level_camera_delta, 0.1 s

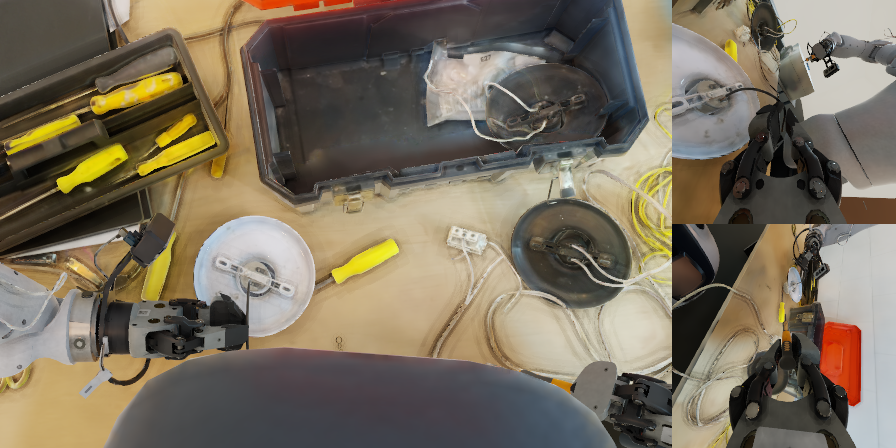R 242 845 -29, -87 44 23, -32 -85 42, 13. L -107 923 37, 100 6 -1, 4 -89 -46, 2. Camera 1027, 0 99 17, 100 0 0

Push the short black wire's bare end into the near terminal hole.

R500500500500500500487 L500503500500500500498
